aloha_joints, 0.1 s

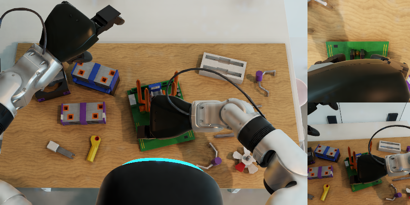R joints -52 -29 64 27 -65 -42 -15, 271 6 43, 1 1 -100, -32 95 1, 43, tips -31 57 136, -31 107 128, -56 40 57. L joints -53 69 -58 8 13 -12 21, 380 130 225, 41 -39 -82, 56 -60 57, 79, tips 11 38 133, 9 130 136, 43 42 57. Camera 0 0 859, 38 4 -92, 9 -100 -1
[-0.925, 1.199, -1.019, 0.140, 0.222, -0.204, 0.364, 0.83, 0.011, 0.038, 0.133, 0.009, 0.130, 0.136, 0.043, 0.042, 0.057, -0.899, -0.505, 1.111, 0.478, -1.142, -0.730, -0.255, 0.45, -0.031, 0.057, 0.136, -0.031, 0.107, 0.128, -0.056, 0.040, 0.057]

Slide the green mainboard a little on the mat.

[-0.925, 1.199, -1.019, 0.140, 0.222, -0.204, 0.364, 0.88, 0.011, 0.038, 0.133, 0.009, 0.129, 0.136, 0.043, 0.042, 0.057, -0.895, -0.488, 1.124, 0.510, -1.166, -0.722, -0.285, 0.52, -0.031, 0.058, 0.136, -0.031, 0.106, 0.128, -0.056, 0.040, 0.057]
